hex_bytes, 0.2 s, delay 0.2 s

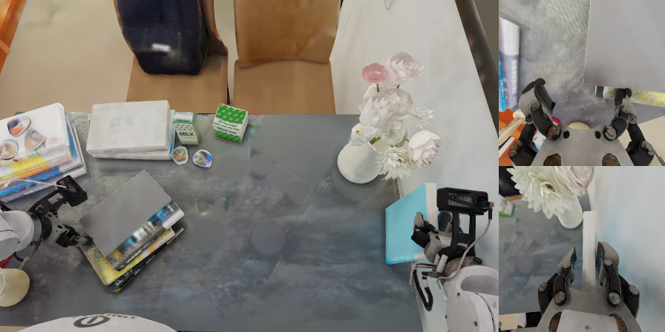R 345 647 141, 10 65 75, 99 0 -13, 37. L -465 813 167, 14 95 27, 74 8 -67, 113. Camera 871, -2 93 37, 100 2 0

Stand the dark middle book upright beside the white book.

95E6BB80D8B997E81CB0281280280F8008008000FF
